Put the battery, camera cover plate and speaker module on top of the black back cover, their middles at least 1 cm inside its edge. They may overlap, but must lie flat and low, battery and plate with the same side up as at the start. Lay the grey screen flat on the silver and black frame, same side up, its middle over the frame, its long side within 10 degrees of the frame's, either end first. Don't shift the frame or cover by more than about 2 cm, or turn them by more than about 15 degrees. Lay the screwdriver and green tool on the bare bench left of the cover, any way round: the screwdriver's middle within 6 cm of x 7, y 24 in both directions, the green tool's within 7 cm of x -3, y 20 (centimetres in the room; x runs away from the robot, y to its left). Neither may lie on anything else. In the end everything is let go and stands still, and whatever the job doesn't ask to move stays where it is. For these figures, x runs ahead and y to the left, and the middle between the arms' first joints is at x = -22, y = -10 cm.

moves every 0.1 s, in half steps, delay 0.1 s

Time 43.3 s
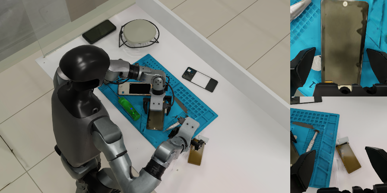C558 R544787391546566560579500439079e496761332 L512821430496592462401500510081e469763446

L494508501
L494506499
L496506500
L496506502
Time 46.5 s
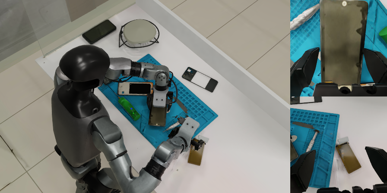C558 R544787391546566560579500439079e496761332 L515813430494593464401498511069e471759445

L506488497
L504494498
L502496498
hold
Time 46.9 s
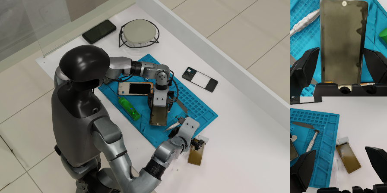C558 R544787391546566560579500439079e496761332 L515812430495593463401499510069e471758446

hold
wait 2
L490502521496492502490
L478504542492484501490
L458506566488466501490
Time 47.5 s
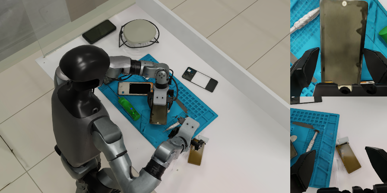C558 R544787391546566560579500439079e496761332 L514811434497592462400499506069e467758450

L445506571484454499490
L438498559484444497490
L438492541486438495490
L439486529490434495490
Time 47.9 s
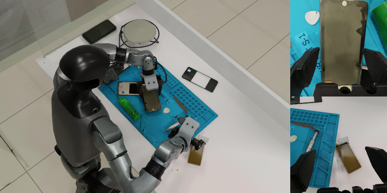C558 R544787391546566560579500439079e496761332 L505812448510590457403499476069e454758464

L442486521492434495490
L450486518494432495490
L454486520496430498490
L464488519500430500490
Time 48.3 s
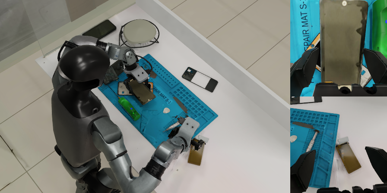C558 R544787391546566560579500439079e496761332 L494810454530588463422500437069e437757471

L472490522502430502490e458516498
L488494523503430506490e488530495
L499496530505428511490
L511498531505430514490
